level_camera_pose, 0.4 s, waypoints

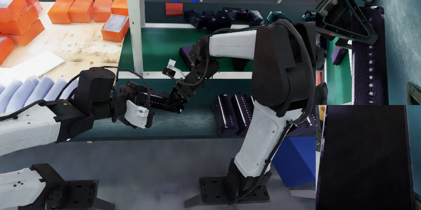R 58 468 341, -69 65 -33, 20 60 78, 73. L -23 426 304, 71 50 49, -15 79 -59, 84. Camera 563, 3 82 57, 100 -3 0
R514617335431565467520560578073 L494606326571550549485579441084

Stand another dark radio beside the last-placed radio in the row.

R514617335431565467519560577031 L500611329571551549484579441082
